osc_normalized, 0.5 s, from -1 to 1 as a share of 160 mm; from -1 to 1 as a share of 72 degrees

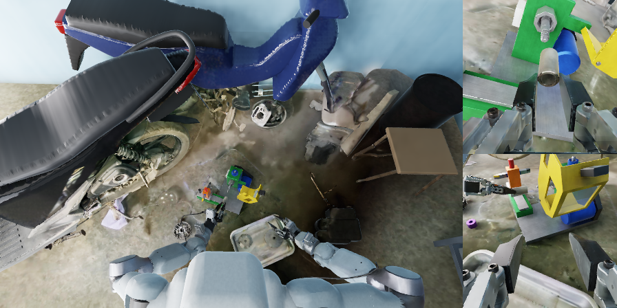R 342 -217 225, 58 69 -42, 77 -64 0, 46. L 447 37 121, 84 -42 -35, -29 -89 36, 20. Camera 58 -6 1557, 44 0 -90, 2 -100 1

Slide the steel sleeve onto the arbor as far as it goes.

[0.000, 0.000, 0.000, 0.000, 0.000, 0.000, 0.08, 0.091, -0.054, -0.011, -0.002, -0.047, -0.014, 0.82]
